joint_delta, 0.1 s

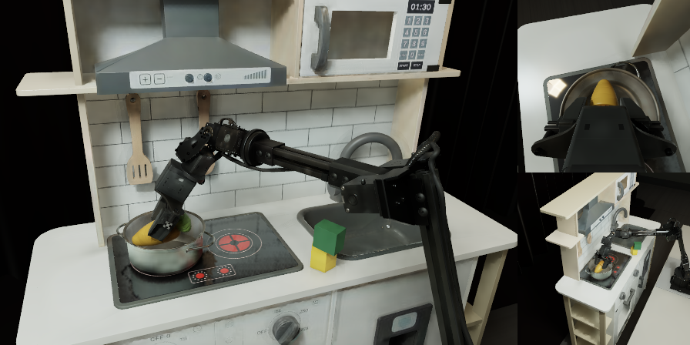R joints 23 21 -18 26 67 -58, 382 225 126, 17 52 -84, 96 -28 2, 37. Camera -185 330 451, 83 -39 -39, -41 -91 3

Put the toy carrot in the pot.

R497516499493486507463
